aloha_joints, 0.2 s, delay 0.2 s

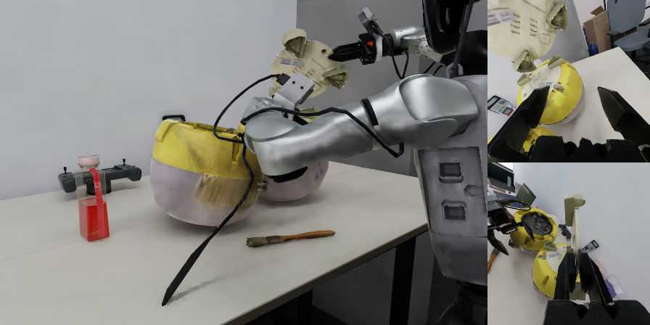R joints -89 -88 46 3 65 20 39, 365 -137 362, 69 70 -19, 68 -53 51, 4. L joints -65 54 -44 3 -44 -1 -39, 341 -1 221, 26 -95 -17, -88 -17 -44, 72. Camera -239 652 319, 74 -64 -21, -65 -76 0
[-1.134, 0.951, -0.771, 0.049, -0.774, -0.021, -0.681, 0.88, -1.552, -1.534, 0.803, 0.054, 1.131, 0.346, 0.689, 0.05]

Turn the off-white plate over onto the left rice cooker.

[-0.946, 0.712, -0.563, 0.164, -0.668, -0.574, -0.339, 0.96, -1.814, -1.370, 0.762, 0.554, 1.495, 0.949, 0.945, 0.00]
